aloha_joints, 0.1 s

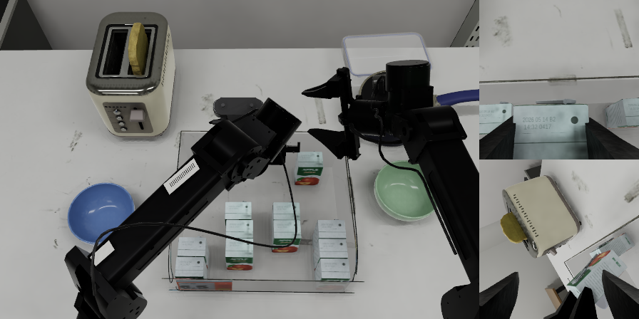R joints 10 109 105 -40 -44 78, 460 -115 228, 44 77 -46, -50 -22 -84, 74. L joints -45 122 133 -66 -27 -33, 423 -5 185, 63 -4 -77, -4 -100 1, 50. Camera -24 6 898, 50 1 -87, 0 -100 -1
[-0.789, 2.138, 2.321, -1.153, -0.471, -0.580, 0.57, 0.182, 1.900, 1.838, -0.695, -0.776, 1.364, 0.84]

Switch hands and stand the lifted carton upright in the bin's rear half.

[-0.765, 2.277, 2.583, -1.354, -0.438, -0.593, 0.44, 0.202, 1.940, 1.916, -0.797, -0.665, 1.351, 0.84]
